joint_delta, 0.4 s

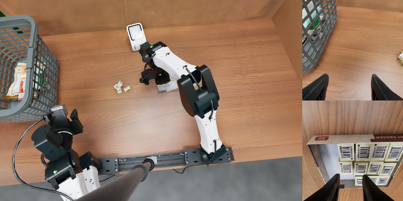R joints 27 129 102 -70 13 -65, 383 -101 51, 3 -25 -97, 100 7 2, 27. L joints 27 19 23 -35 13 8, 209 308 183, 85 16 -50, 18 -98 0, 51. Camera 20 -10 824, 32 -2 -95, -9 -100 -1

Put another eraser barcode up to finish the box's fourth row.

R551424455559473656499 L500500500500500500501
